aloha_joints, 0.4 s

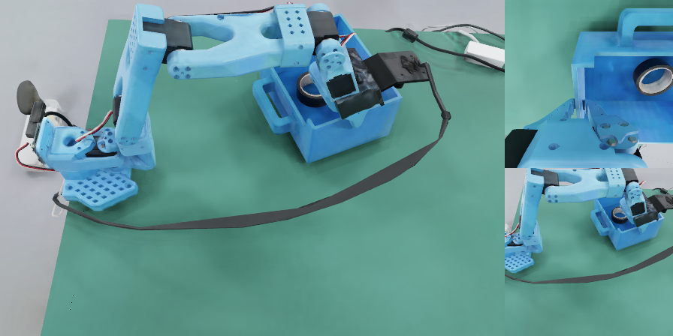R joints -10 21 -15 63 105, 280 53 79, 33 6 -94, -38 92 -7, 6. Camera 167 -305 583, 0 48 -88, 100 1 0
[-0.170, 0.363, -0.256, 1.106, 1.828, 0.05]

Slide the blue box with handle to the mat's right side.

[-0.016, 0.322, -0.269, 1.118, 1.822, 0.00]
